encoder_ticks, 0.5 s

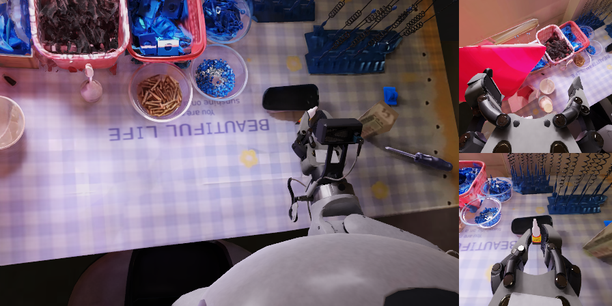R joints -87 -45 30 -113 -44 56 -19, 348 -160 79, 95 4 -31, 4 -100 1, 17. L joints 102 -53 -145 -121 11 -32 -79, 353 443 349, 76 -31 -57, -39 -92 -2, 121. Camera 141 202 846, 17 -25 -95, -3 -97 25
1055,1538,2386,767,1552,2683,1837,17,3213,1442,394,667,2169,1681,1148,121

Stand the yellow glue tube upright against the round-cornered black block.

974,1461,2490,814,1543,2637,1799,10,3213,1442,394,667,2169,1681,1148,121
